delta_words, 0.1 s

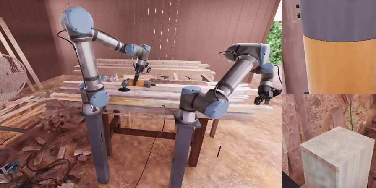R 928 465 849, -44 66 -61, -11 -72 -69, 88. L -53 346 1024, -28 96 0, -7 -2 -100, 62. Camera 516, 0 40 92, 100 0 0

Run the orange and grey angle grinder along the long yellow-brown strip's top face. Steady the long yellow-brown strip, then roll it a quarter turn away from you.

R left 1 up 7 near 5 tipaway 13 tipright 2 L right 0 close 40
